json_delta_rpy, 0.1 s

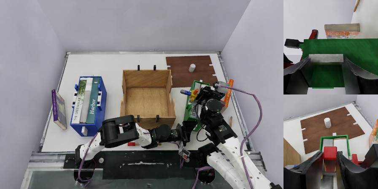R 276 -298 248, 96 -27 -9, -28 -95 -14, 20. L 146 -256 113, 11 -99 -1, -1 1 -100, 50. Camera -162 15 944, 51 -1 -86, -1 -100 0

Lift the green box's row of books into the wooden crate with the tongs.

{"right": {"position": {"x": 0.0, "y": -0.3, "z": 12.1}, "rotation": {"roll": 0.4, "pitch": -1.2, "yaw": 0.0}, "grip": 0.00}, "left": {"grip": 0.09}}
